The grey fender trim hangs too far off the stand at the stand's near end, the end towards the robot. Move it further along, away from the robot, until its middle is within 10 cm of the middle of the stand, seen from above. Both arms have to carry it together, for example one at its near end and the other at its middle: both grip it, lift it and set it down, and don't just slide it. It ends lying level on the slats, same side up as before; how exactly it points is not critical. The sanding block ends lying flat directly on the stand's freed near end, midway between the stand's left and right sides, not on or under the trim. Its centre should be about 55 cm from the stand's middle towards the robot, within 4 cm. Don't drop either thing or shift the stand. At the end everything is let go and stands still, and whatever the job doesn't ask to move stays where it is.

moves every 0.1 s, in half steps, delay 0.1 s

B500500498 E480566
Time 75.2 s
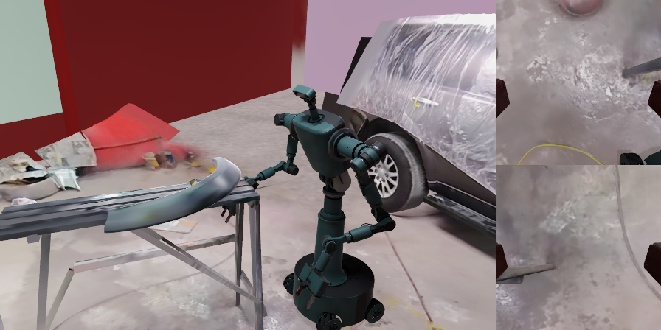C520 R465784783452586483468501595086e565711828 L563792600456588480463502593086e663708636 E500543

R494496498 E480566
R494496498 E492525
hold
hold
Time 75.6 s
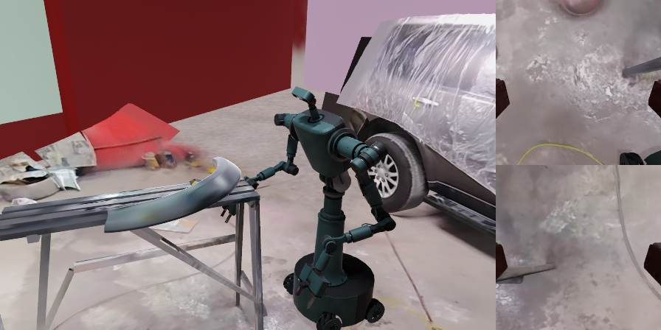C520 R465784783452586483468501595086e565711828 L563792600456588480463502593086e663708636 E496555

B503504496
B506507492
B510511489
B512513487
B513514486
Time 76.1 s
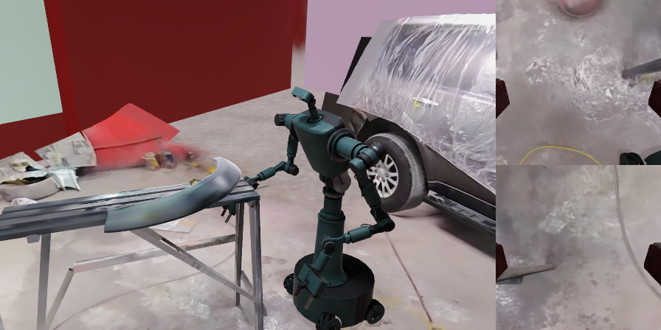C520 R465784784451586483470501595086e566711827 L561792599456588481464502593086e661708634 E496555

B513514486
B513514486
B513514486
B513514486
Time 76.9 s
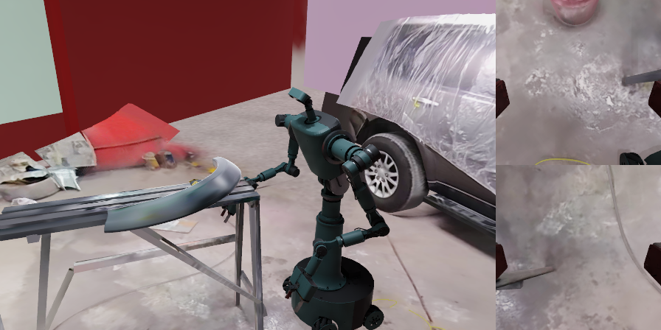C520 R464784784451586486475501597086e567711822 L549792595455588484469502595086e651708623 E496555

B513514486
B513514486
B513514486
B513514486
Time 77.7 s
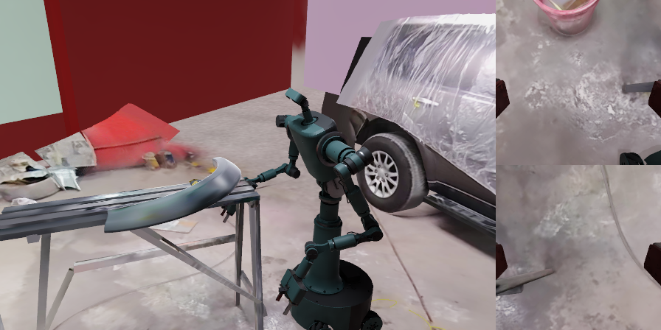C520 R463784785450586489481501598086e568711816 L537792591454588486475502597086e640708614 E496555

B513515486
B513515486
B513515485
B513514485
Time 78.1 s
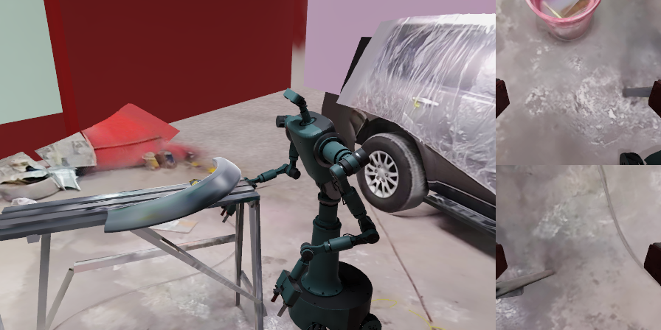C520 R463784785450586490484501599086e569711814 L531792589453588487478502597086e635708609 E496555

B513514485
B513514486
B513514486
B513514486
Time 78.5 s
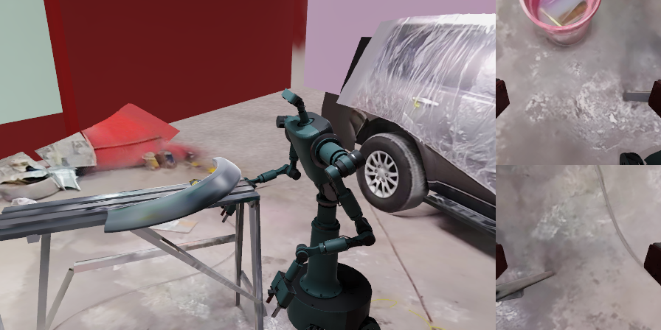C520 R462784786449586492486501599086e569711811 L525792587453588489480502598086e629708604 E496555

B513514486
B513514486
B513514486
B513514486
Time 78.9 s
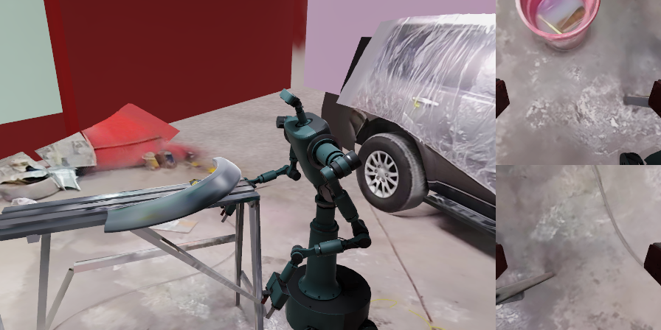C520 R462784786449586493489501599086e569711808 L519792586453588490483502599086e624708600 E496555

B513514485
B513515485
B513515485
B513515486
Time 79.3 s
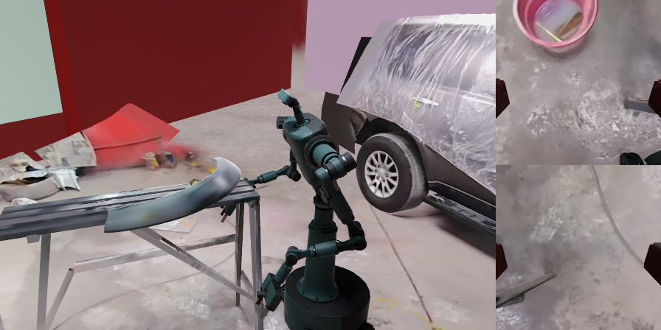C520 R461784786449586495492501600086e569711805 L513792585453588492486502599086e618708596 E496555

B513514486
B513514486
B513514486
B513514485
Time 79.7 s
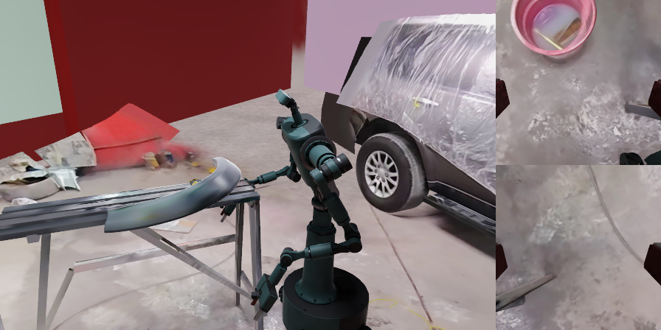C520 R461784786449586496495501600086e569711803 L506792584452588493489502599086e612708591 E496555

B513514485
B513514486
B513514486
B513515486
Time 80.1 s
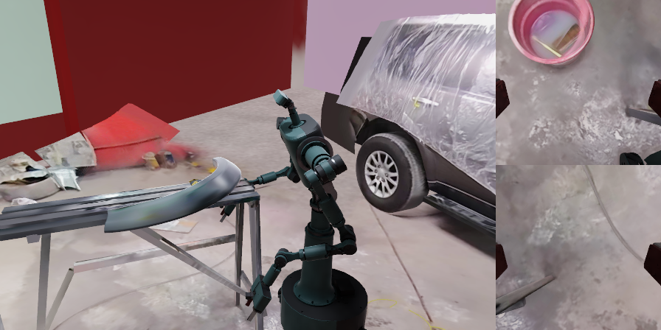C520 R460784787449586498498501600086e569711800 L500792583452588494492502600086e606708588 E496555

B513515486
B513515485
B513514486
B513514485
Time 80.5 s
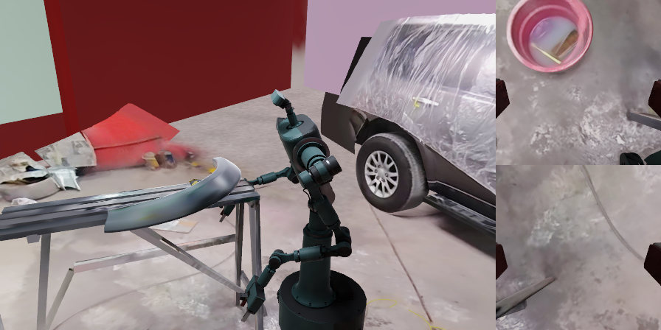C520 R460784787449586499501501600086e569711797 L494792582452588496495502600086e599708584 E496555

B513514486
B513514485
B513515485
B513515485
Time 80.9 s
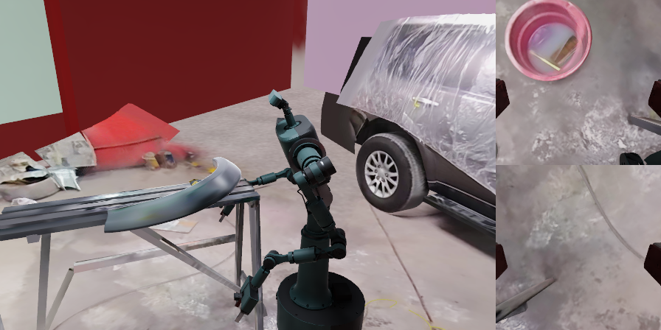C520 R459784788449586501504501600086e569711794 L487792582452588497497502600086e593708580 E496555

B512515485
B512514486
B512514486
B513514486
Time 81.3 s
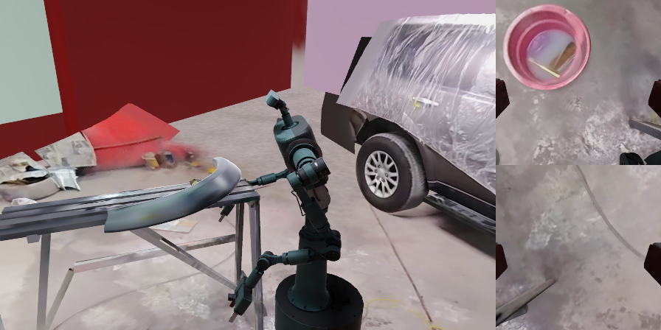C520 R459784788449586502506501600086e569711791 L481792581452588498500502600086e587708577 E496555

B513514486
B513515485
B513515486
B513515486
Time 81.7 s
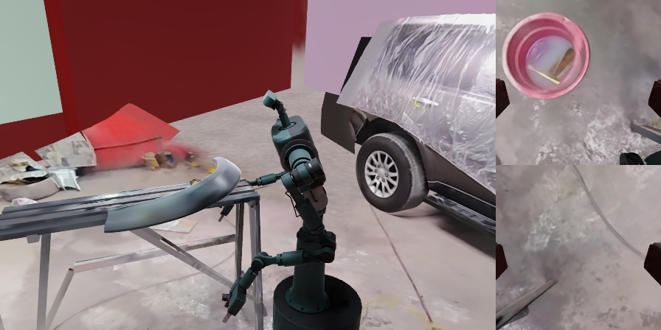C520 R459784788449586504509501600086e568711789 L475792581452588500503502600086e580708574 E496555

B513514486
B513514485
B512514485
B512514485
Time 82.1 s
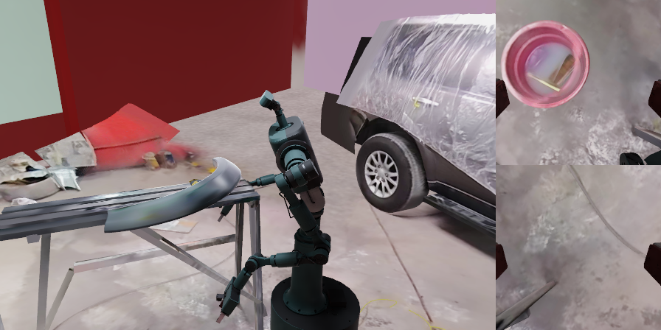C520 R458784789449586505512501599086e568711786 L468792581452588501506502600086e574708571 E496555

B512515486
B513515486
B513515486
B513515485
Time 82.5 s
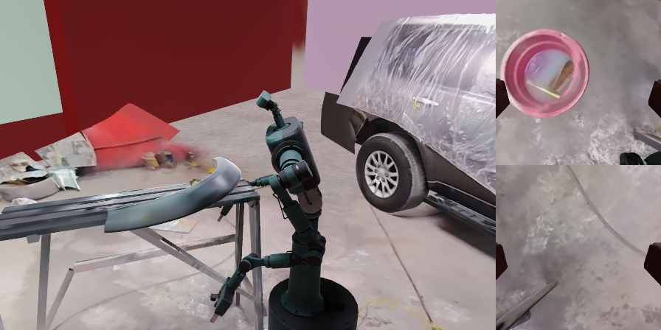C520 R458784789449586506515501599086e568711783 L462792581452588503509502600086e567708568 E496555

B513514485
B513514485
B509511490
B506507494
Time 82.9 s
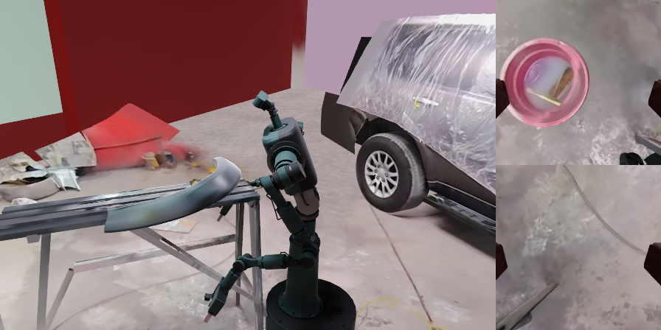C520 R458784790449586508518501598086e567711781 L456792582452588504512502599086e561708565 E496555

hold
hold
hold
hold
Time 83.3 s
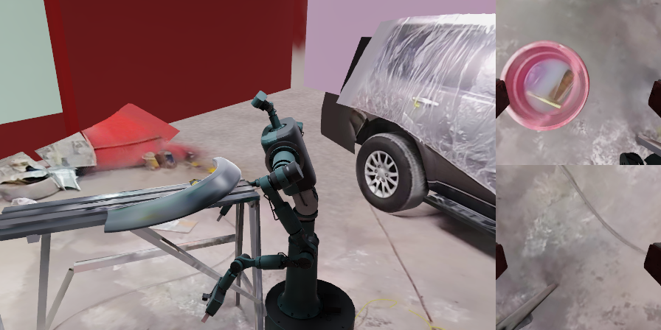C520 R457784790449586508519501598086e568710780 L454792582452588504513502599086e559708564 E496555

hold
R510490498495502507500 L503486506507498503500
R520480498492504512500 L507470513513496504500
R534472498489504516500e566482536 L510458520519494504500
R538466499486504521500e578474548 L511448526526494507500
R547458499482504524500 L514438530530492509500
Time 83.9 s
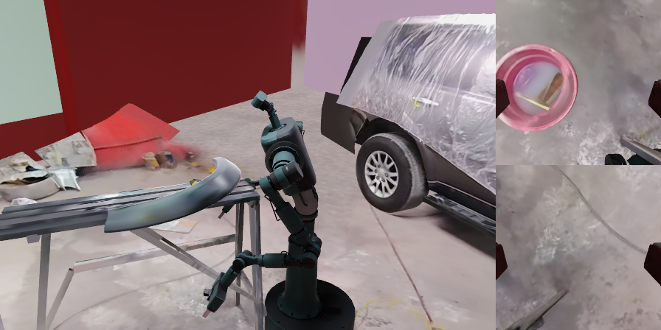C520 R461778789440580504521511597086e577708783 L455786585449585513509491599086e563706562 E496555

R550450497477506527500 L514432532534490510500
R551450499475506527500e590456532 L515430534536490509500
R548450497474506525500e580450536 L514430532536490509500
R546450497472506526495 L512430532536490509493
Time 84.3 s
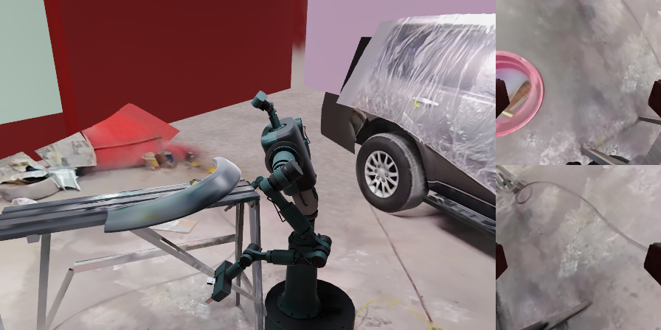C520 R471767788425566494521532592086e596700789 L457771593441575530504466594086e571701557 E496555

R544448498470506526495 L510430533537490511493
R542448498470504526495 L508430531537490511494
R542450496470504526500 L508434531536490509500
R538448497468504524495 L506432531539490511494
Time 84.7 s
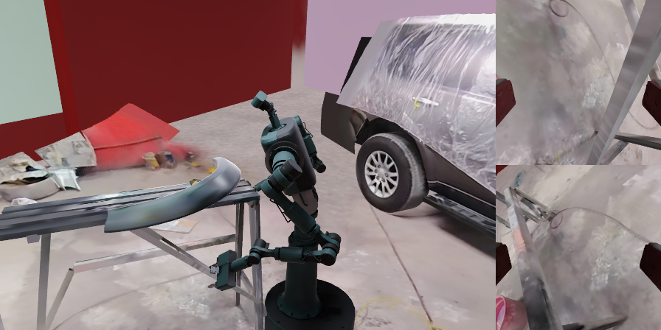C520 R480755787413547484515556582080e608689797 L459755600432560543501442581077e578696552 E496555

R536448497466502525500 L506434529539490511495
R532448498466500525494 L503436528539490511493
R532450498466500525495 L501434528539490511494
R528448497464500525494 L501436526541488511493
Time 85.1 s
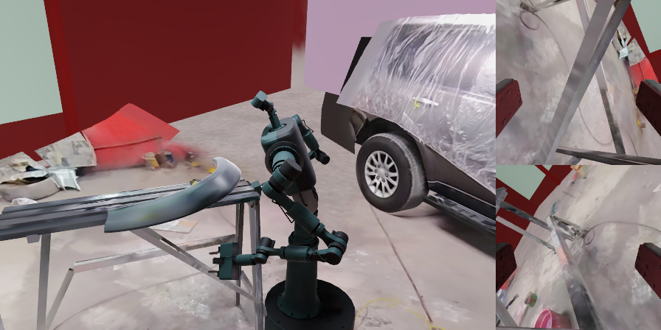C520 R487744787406524477504577564073e612680806 L459740606424539552502421561069e581691546 E496555

R524450497464498523500 L499438525541488511495
R522448496464496525495 L497440525541490511494
R519448494464496525500 L497440525541490513495
R515448495462496524494 L494440523541488513493
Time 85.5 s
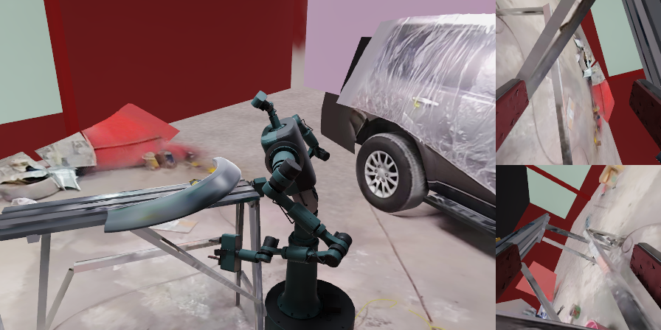C520 R493733786404499472488591540067e611678811 L458726612417515554505406534061e579689540 E496555

R513448495462494524495 L492442522541488513495
R509448496464492525495 L488442523541490513494
R507450497464492525500 L486444521541490513495
R505450495462492526495 L485446519541488513495
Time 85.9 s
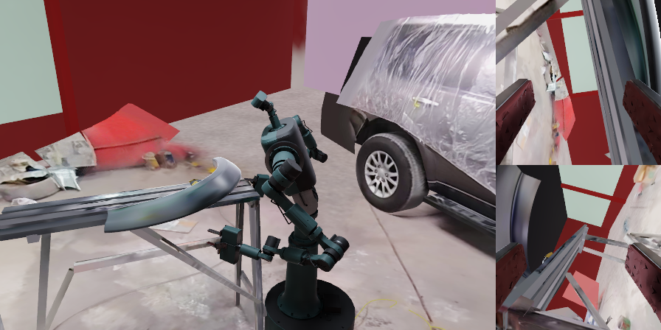C520 R496721786408474471470595512061e606682811 L456713617412491547512401504053e573693539 E496555

R501450496462492526500 L485446519541488513500
R497454496468490522500 L485452517539488513500
R495460497472490522500 L482456514535490512500
R495464497474492521500 L484462511531492510500
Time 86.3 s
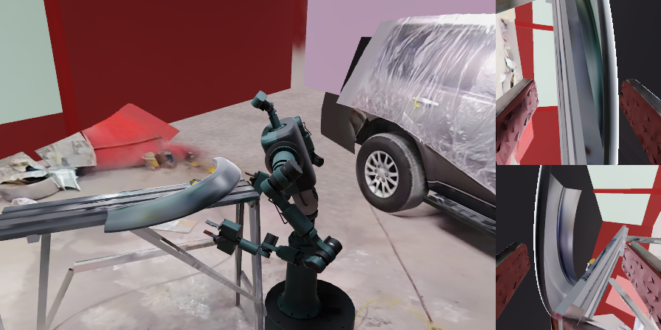C520 R496711785416451475454587485057e601688809 L453703620410471534522405476049e568700547 E496555

R493468497477492519500 L485468509528492509500
R493472497481492516500 L485474509524492508500
R493476497484492513500 L487476507522494508500
R494482499488494510500 L491482504518496507500
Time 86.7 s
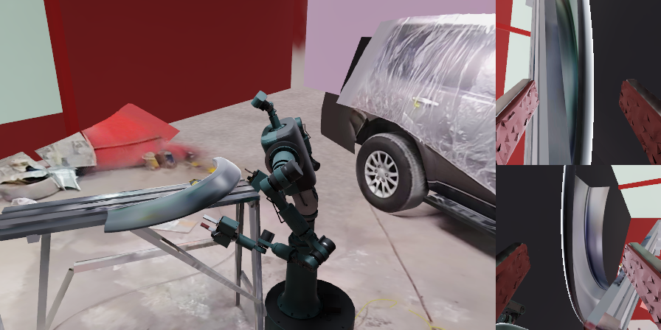C520 R495704785425437480444577468057e595693806 L450697622411460522529413459049e564705555 E496555

R496486499489496508500 L493486503513496504500
R498492498495498505500 L496492503506498501500
hold
hold
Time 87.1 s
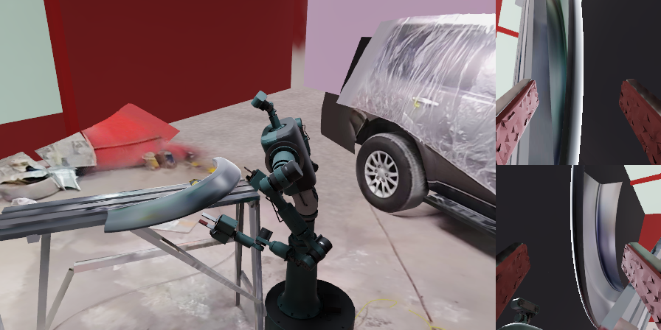C520 R494702785429432482442572462057e592695805 L449694623412456516532418453049e562707560 E496555

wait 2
R491492504 L494496503
R481484506 L489490508500498500500
R472476505498496500500 L484486511502496502500
R468470504 L478484512
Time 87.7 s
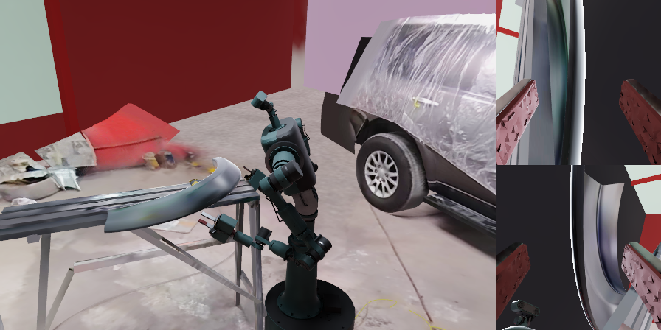C520 R491700785429432482442571461057e592695805 L447693624412456516533418453049e561707561 E496555

R465466499500498498492 L465480511500498500491
R464464493500498498492 L457476508500498500491
R468468492500498500495 L458476506500498500495
R470472493 L464480505
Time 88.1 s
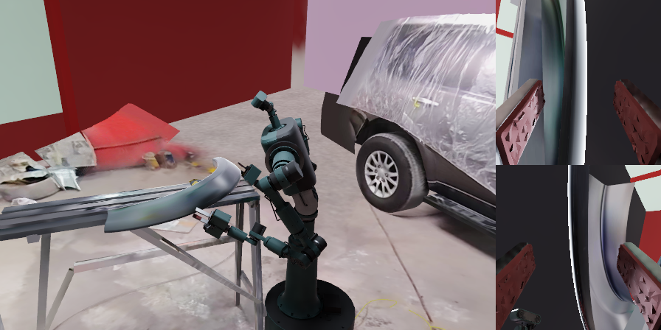C520 R484693784429432481443571459050e590694808 L440689627411456514533418453041e558709567 E496555

R475476495 L470484504
R478478494 L472486503
R483482495 L478488504
R485486497 L482490503
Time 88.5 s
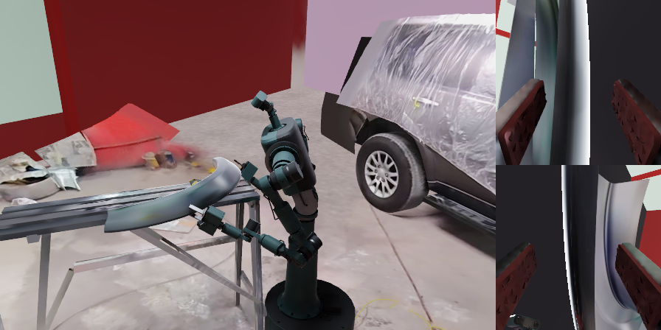C520 R479688783429432481443571459048e589695808 L434686628411456514533418454039e555711570 E496555

R494492499500500500460 L490494502500500500460
R500498500500500500460 L498498500500500500460
R500500500500500500467 L500500500500500500475
R500500500500500500485 L500500500500500500490
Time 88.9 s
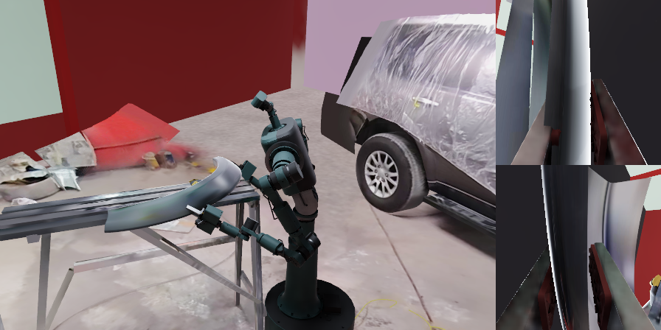C520 R477687782429433481443572459015e588695809 L432685628411456515533418454009e554711571 E496555

R500500502500500500486 L500500498500500500490
R500500502500500500486 L500500500500500500490
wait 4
R500484498 L500486498
R498470498 L500470498
R498456498 L495456497
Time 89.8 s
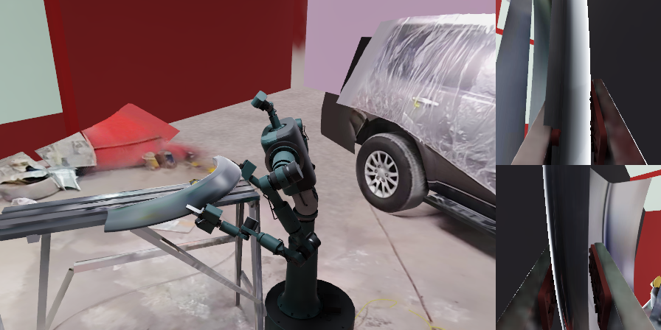C520 R477685782428433481443572460015e589694809 L432684628411457515532418453009e554711572 E496555

R495446495 L493446495
R488438488 L484438489
R478432482 L474432483
R461442469500502500490 L456442470
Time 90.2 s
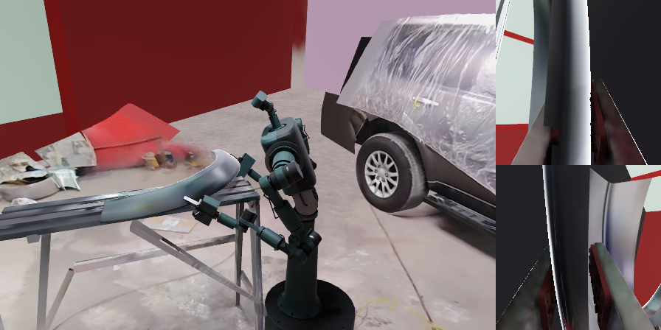C520 R475673780428433481443572460015e591693810 L429672627411457515532417453009e556711578 E496555

R447450455 L437448457502502502491
R438468453 L426464455
R430478452498502502490 L416474455500502502490
R426486453 L412480456
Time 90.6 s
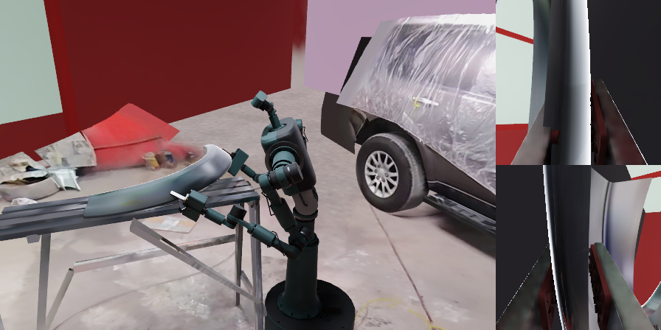C520 R463664772428433481443573462015e584698806 L415664619411457517531418453009e548711585 E496555

R426488455500502500490 L414484457
R427492457500504500490 L412488458500502502490
R424494455 L409488458
R427496457 L411488462500502500490
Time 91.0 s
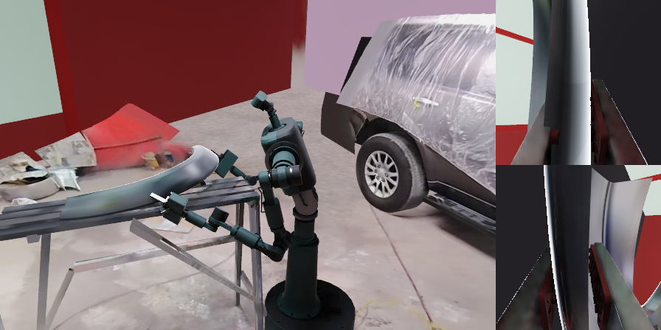C520 R447663762428433482442573463015e569706796 L396662610412457518530418452010e530712582 E496555

R427496459498502500490 L413490460
R423498458 L411494460500502502490e405476420
R423498458500502500490 L409494460e401466411
R425502459500504500490 L411496462498502502490
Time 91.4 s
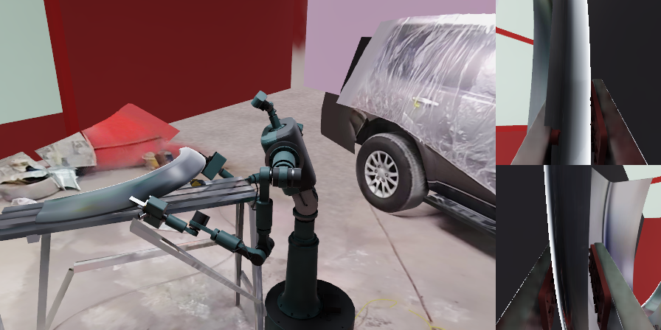C520 R430663753427433484442573464015e553709787 L377663602412457519529418451009e511708570 E496555

R425504461 L412498464
R428508465 L414504468498502502490
R431512468498502502490 L419508471
R444528482 L433522482
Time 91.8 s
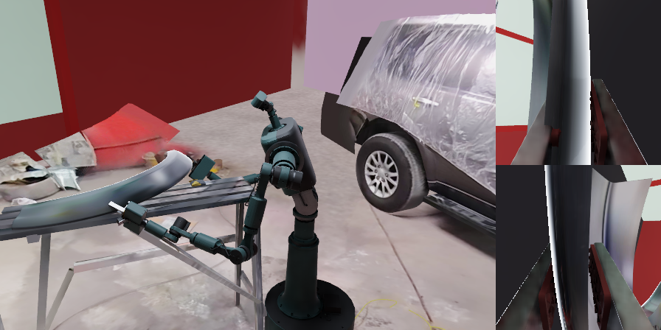C520 R414666745427433485441573465015e537708778 L358665595412457520528418451009e492698556 E496555

R456542494 L448534494
R472550501 L470548504
R485554505 L483550507
R493552507 L491548508
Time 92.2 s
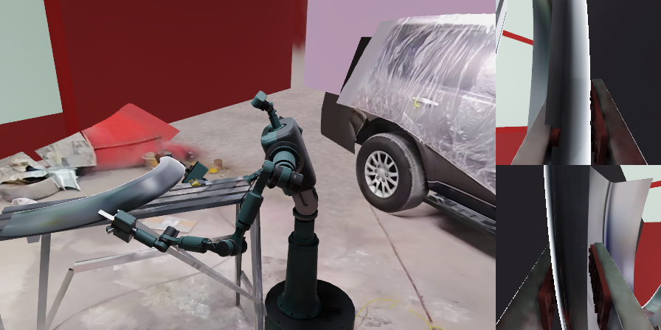C520 R406675743427433486440572465015e527704773 L349674593412457521529418451009e482691556 E496555

R495546505 L495542505
R496538503 L496536503
R498532502 L496532503
R498526502 L498524502
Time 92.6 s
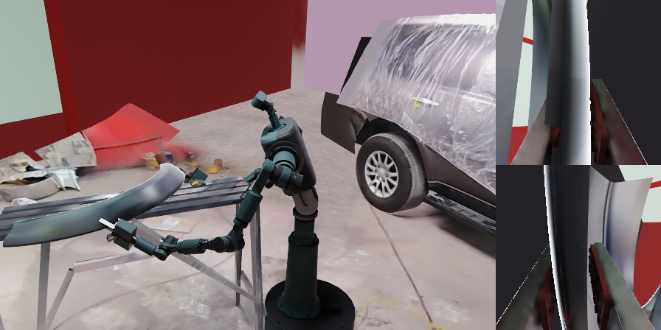C520 R405685744427433486440572465015e522702770 L348684595412457521529418451009e478690560 E496555

R498522502 L498516502
R500512500 L500510500
L500502502
hold
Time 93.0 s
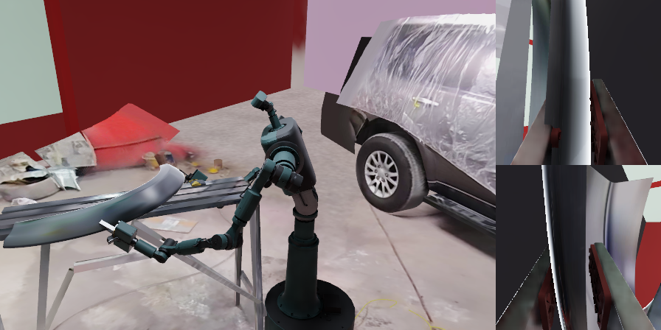C520 R405686745429431486439571465015e519701768 L348685595413455520530418451009e477689562 E496555

hold
R500500500500500498532 L500500500500502500525
R500500500500500498532 L500500500500502500525
R500500500502502500522 L498500500500500498516
hold
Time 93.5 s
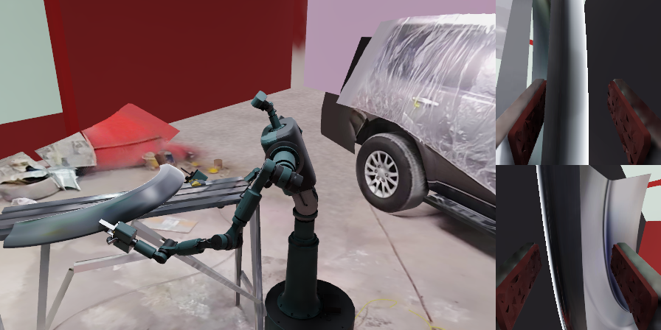C520 R405686744428432486440571463044e520701768 L348686594413456520530418451034e477689562 E496555

hold
hold
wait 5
R520518506 L513508495
R541536512 L527514491
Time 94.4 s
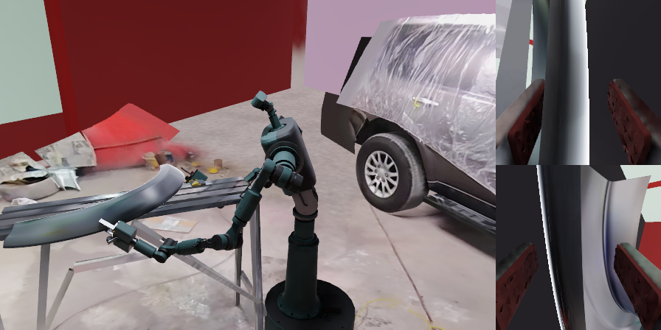C520 R406687745428432487439571464046e521702769 L348685594413456520530418451034e478689561 E496555

R560550527 L540522484
R571554541 L549522478
R575550561510498498500 L557526469
R576544575519496494500 L560526462
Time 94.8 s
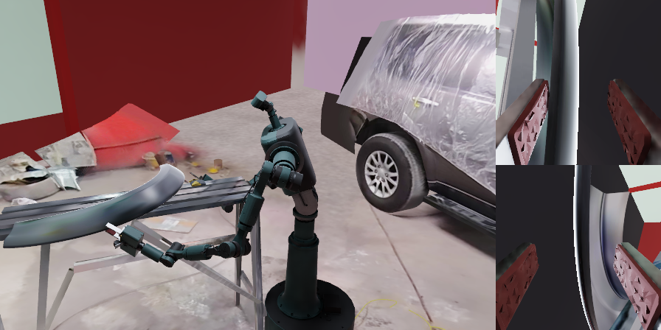C520 R418697752428432485440572465046e531705775 L357689591413456520530418450034e486694555 E496555

R564528579529494490500 L556524461
R556520581534494487500 L552522462
R552506582538494487500 L546518465
R549492576540494486500 L540514466
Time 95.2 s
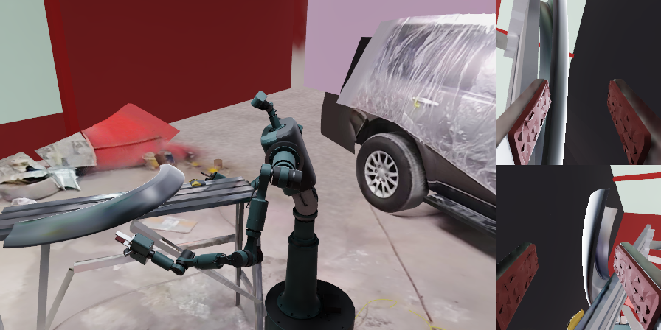C520 R432702769424443469446582479046e549705797 L369693583413456521529418451034e497697546 E496555

R547472564540494488500 L535510469
R546460558540492488500 L530510474
R544444549540492486507 L523508479
R540436541540494486507 L517506482
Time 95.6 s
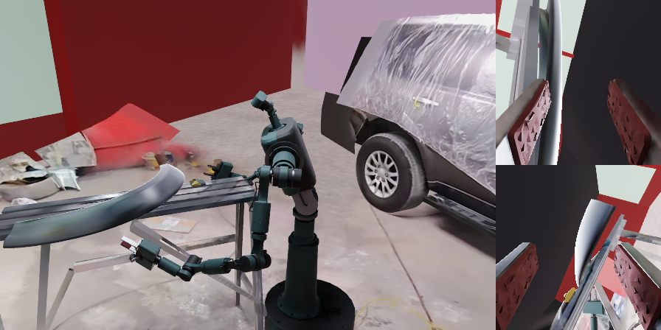C520 R441695782422462450455589502048e564692820 L376695576412456521529418451034e503698541 E496555

R539426535540494488506 L510502490
R537420532539494489500 L504502497
R534416528537494489505
R532408520537494489500
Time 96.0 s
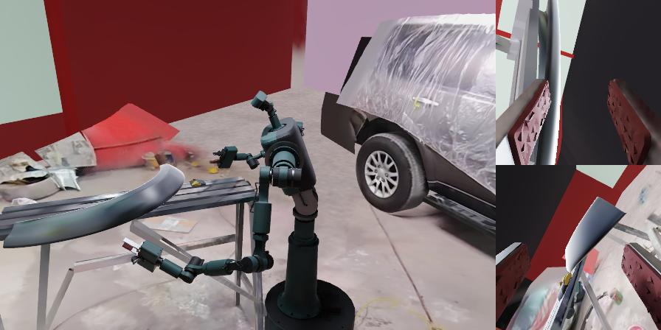C520 R449679789422485439463589526058e576668839 L377696575412456521530418451034e505698539 E496555

R532406516536494487506
R529410515536494487505
R524412508539492489506
R519416503540492488500
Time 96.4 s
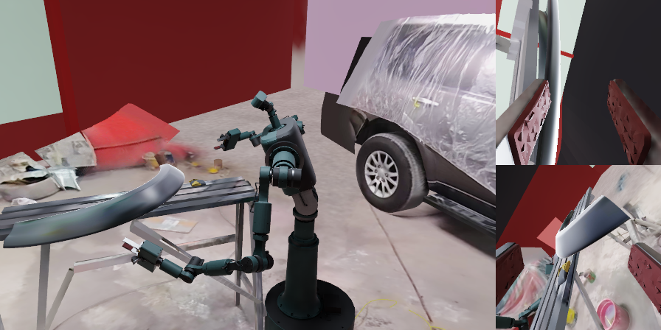C520 R456659792425510435469583547066e581636848 L377696575412456521530418451034e505698539 E496555

R511422496544492487506
R504432489546492487505
R495456474546492485506
R486456468548492487505
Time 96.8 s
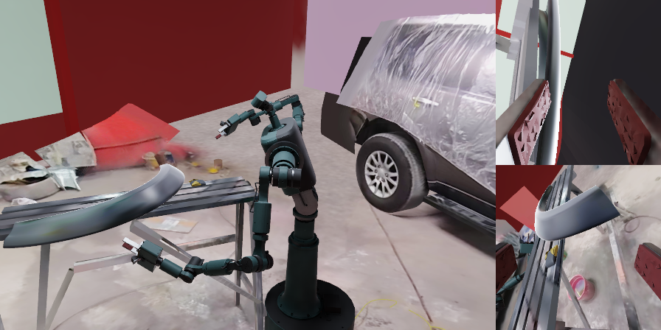C520 R458644791431537438473566570075e578603845 L377696575413456521529418451034e505698539 E496555

R475476456546492485506
R465490448546490485500
R459508437542492486500
R455520427540492486500
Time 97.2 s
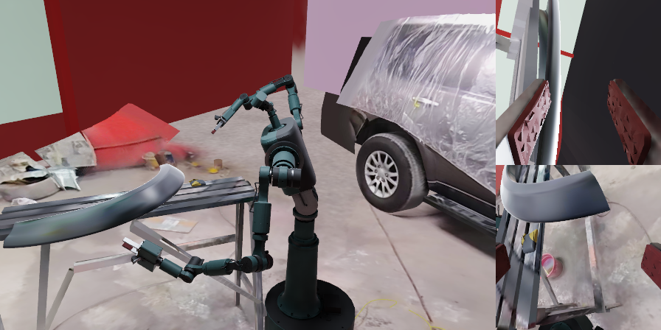C520 R452639782439563451475542587082e565571829 L377696575413456521529418451034e505698539 E496555

R463528416538492486500
R470532410535494489500
R480536400533494490500
R491536392529494490500
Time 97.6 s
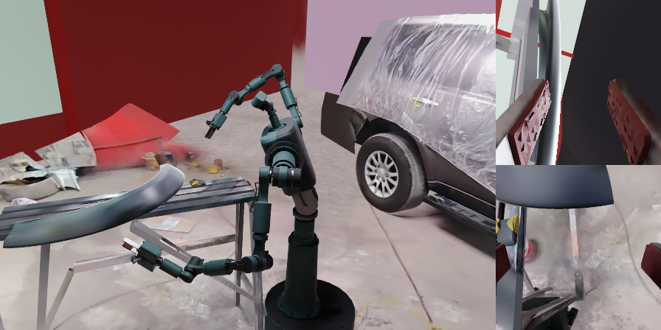C520 R445644763448579468473520594082e546554803 L377696575413456521529418451034e505698539 E496555

R500538384525494491500
R505540381523494493500
R510540386519496494500
R514538395515496495500
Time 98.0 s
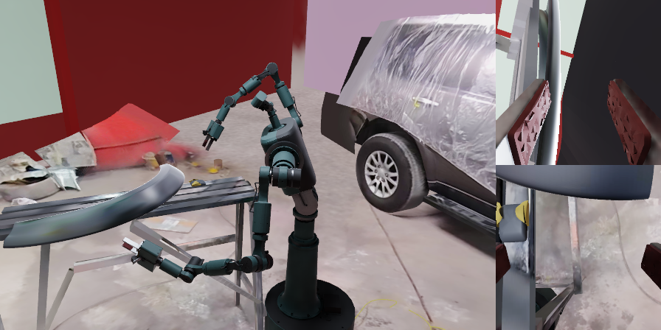C520 R444652739454587481471505596082e536548773 L377696575413456521529418451034e505698539 E496555

R518534407510498498500
R520530413
R514524428
R512520438
